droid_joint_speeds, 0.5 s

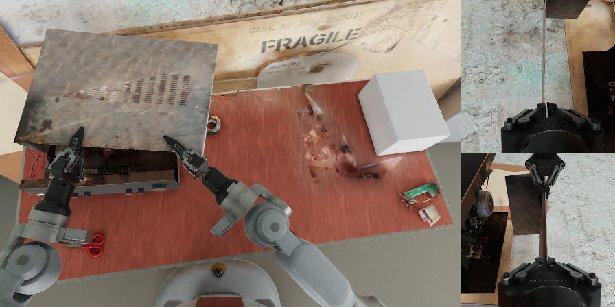R joints -67 68 -11 123 -74 3 -13, 420 119 297, 65 76 7, -6 -4 100, 4. L joints 131 -34 -54 -133 40 17 -19, 439 304 308, 98 -19 3, 4 4 -100, 5. Camera 153 3 936, 34 -4 -94, -1 -100 4

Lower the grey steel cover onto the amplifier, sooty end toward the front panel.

[0.30, 0.20, -0.10, -0.20, 0.07, 0.13, -0.20, 1.00, 0.06, -0.13, -0.16, 0.08, -0.13, -0.08, -0.02, 1.00]
